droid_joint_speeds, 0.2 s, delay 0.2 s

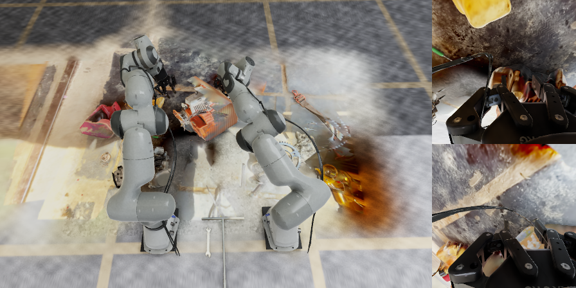R joints -147 -69 144 -55 73 116 -154, 777 4 68, 8 52 -85, -62 -64 -45, 45. L joints 0 54 9 -53 -24 85 143, 693 273 167, -31 -33 -89, 72 -69 0, 46. Camera -193 16 1232, 46 0 -89, -2 -100 -1

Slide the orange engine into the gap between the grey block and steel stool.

[0.04, 0.04, -0.08, -0.12, -0.16, -0.14, 0.10, 0.48, -0.06, -0.20, -0.02, -0.64, -0.03, 0.34, 0.11, 0.48]
